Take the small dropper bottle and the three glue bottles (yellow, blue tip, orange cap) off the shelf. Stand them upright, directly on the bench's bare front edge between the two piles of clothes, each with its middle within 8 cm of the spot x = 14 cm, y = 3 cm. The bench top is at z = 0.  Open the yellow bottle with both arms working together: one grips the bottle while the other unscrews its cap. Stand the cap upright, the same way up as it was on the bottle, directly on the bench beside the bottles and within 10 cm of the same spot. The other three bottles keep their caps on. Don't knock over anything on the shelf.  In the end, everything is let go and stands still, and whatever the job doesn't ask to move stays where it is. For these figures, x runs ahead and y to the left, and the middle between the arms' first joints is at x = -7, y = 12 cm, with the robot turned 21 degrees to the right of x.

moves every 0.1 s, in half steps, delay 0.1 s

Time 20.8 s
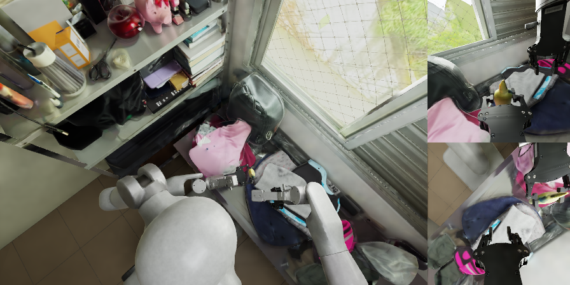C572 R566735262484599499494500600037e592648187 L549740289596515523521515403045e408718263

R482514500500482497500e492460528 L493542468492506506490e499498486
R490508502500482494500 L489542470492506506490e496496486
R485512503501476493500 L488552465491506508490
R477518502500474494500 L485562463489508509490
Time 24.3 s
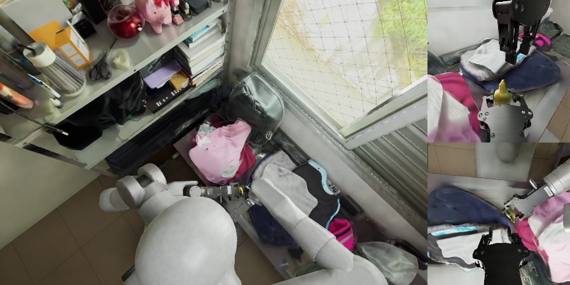C572 R545755267500600500426500568037e585644214 L541778273594533506506500400045e409718262

R460542528500504500500 L498504499
R468544522 L497504497
R482542511 L497504497
R492540503e498542509 L498504499
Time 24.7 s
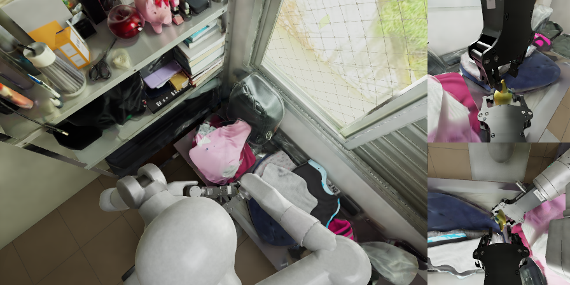C572 R538764273500600500428500569037e582652222 L541778273594533506506500400045e409718262

R499532502e502538501 L498504499
R497528500 L497504497
R502518501 L497504497
R500512500 L497504497
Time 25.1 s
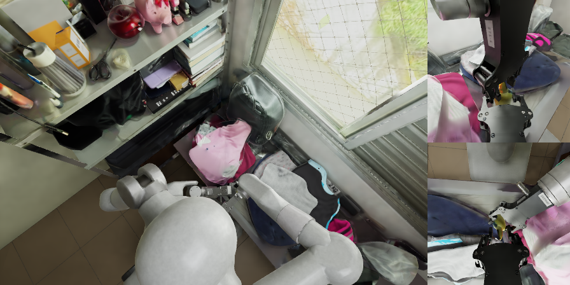C572 R537769273500600500428500569037e581657223 L541778273594533506506500400045e409718262

R502504501500502500463 L497504497
R503502500500502500463 L497504497
R503500500500502500476 L497504497
R502500501500500500482 L497504497
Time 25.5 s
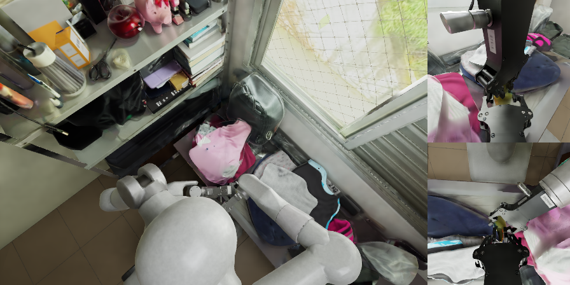C572 R537770273500600500428500569019e581657224 L541778273594533506506500400045e409718262

R502500501500500500482 L497504497
R502500501500500500482 L497504497
R502500501500478500490 L497504497
R502500501500456500490 L497504497
R502500501501440498490e497496503 L498502499
R500498503501432498490e499500502 L498502499
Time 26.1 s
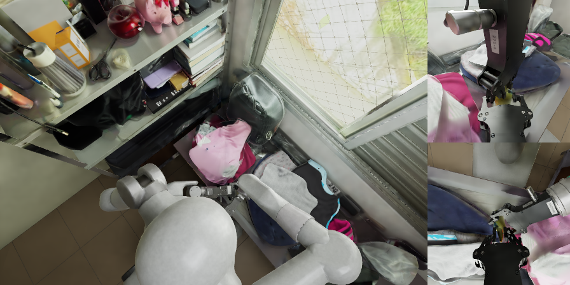C572 R538770273500600500411500546019e581656225 L541778273594533506507500400045e409718262

R499498502500428500490 L497504497
R499498502500424500490 L497504497
R497498503500422500490 L498502499
R497496503500424500490e503512497 L497502497
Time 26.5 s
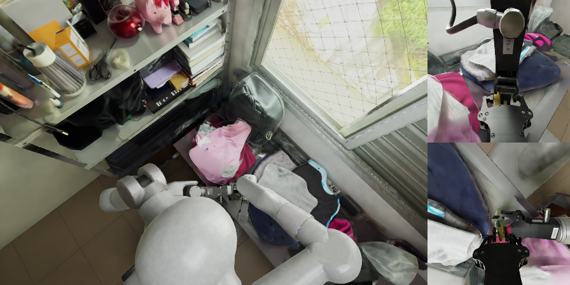C572 R538770272501600500400501492019e580656225 L541778273594533506507500400045e409718262

R496496505500432500490e505516494 L497502497
R493498502500440503490 L497504497
R493496502500450503490 L497504497
R492494503500460503490 L497502497
